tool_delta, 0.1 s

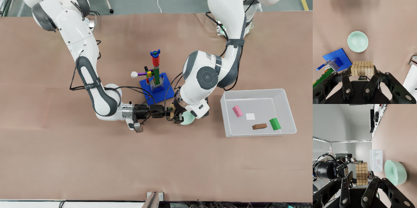R 39 841 272, 100 -2 -2, 2 100 0, 61. L 51 837 269, -24 97 0, -2 0 -100, 70. Camera 1022, -3 94 35, 100 4 0

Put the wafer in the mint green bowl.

R502501508500501500500 L502500500500501500460
